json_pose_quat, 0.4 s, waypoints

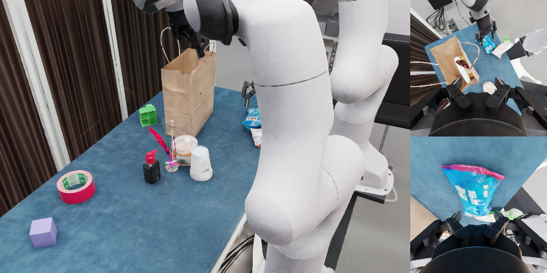R 338 -391 64, -14 56 -81, -98 -22 2, 85. L 498 -195 331, -11 -25 -96, -92 39 0, 85. Camera -86 735 764, 42 -71 -57, -87 -49 -2
{"right": {"position": [0.338, -0.391, 0.064], "rotation": [0.182, -0.741, 0.598, 0.245], "gripper": 0.085}, "left": {"position": [0.498, -0.195, 0.331], "rotation": [0.114, 0.546, -0.826, 0.076], "gripper": 0.085}}

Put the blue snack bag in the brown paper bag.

{"right": {"position": [0.339, -0.385, 0.018], "rotation": [0.191, -0.738, 0.602, 0.236]}, "left": {"position": [0.448, -0.123, 0.258], "rotation": [0.062, 0.393, -0.916, 0.053]}}
